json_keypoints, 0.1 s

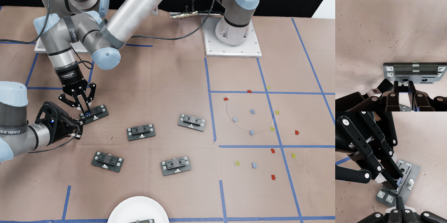R 469 -239 20, -60 42 -68, 57 82 0, 0. L 432 -227 38, 52 27 -81, -45 89 1, 16. Camera 871 14 798, -50 6 -86, 2 100 6
{"right": {"points": [541.3, -289.7, 101.6, 463.4, -247.5, 20.0, 474.8, -231.1, 20.0]}, "left": {"points": [369.7, -259.5, 134.7, 424.1, -210.5, 38.0, 440.5, -242.8, 37.6]}}

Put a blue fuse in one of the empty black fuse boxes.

{"right": {"points": [541.3, -289.7, 101.6, 463.3, -247.7, 20.1, 474.9, -231.0, 20.1]}, "left": {"points": [370.2, -259.3, 133.8, 428.2, -217.6, 36.9, 437.4, -235.6, 36.7]}}
